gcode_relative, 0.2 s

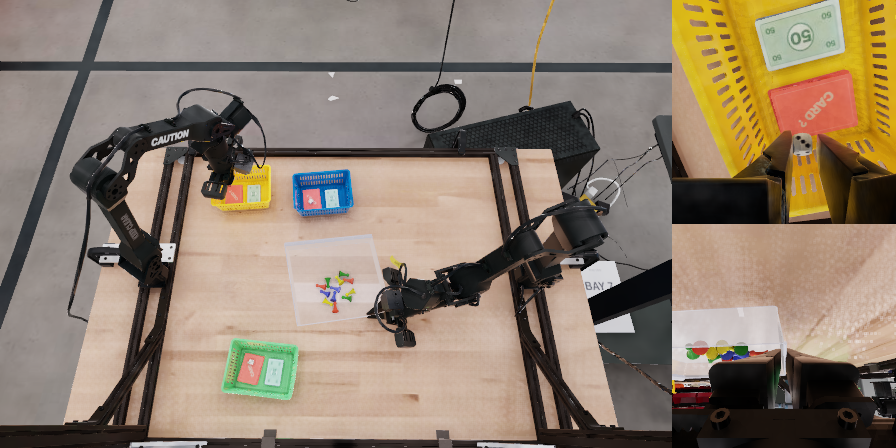R -96 -74 32, -12 77 -63, -99 -13 2, 2. L 250 293 62, -1 0 -100, -99 17 1, 10. Camera -315 5 1036, 41 1 -91, 1 -100 -1

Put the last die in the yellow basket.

T1 G91 G1 X0.0 Y0.0 Z0.0 A0.0 B0.0 C0.0 S0.0
T2 G91 G1 X-0.7 Y-0.2 Z-12.0 A0.0 B0.0 C0.0 S0.0
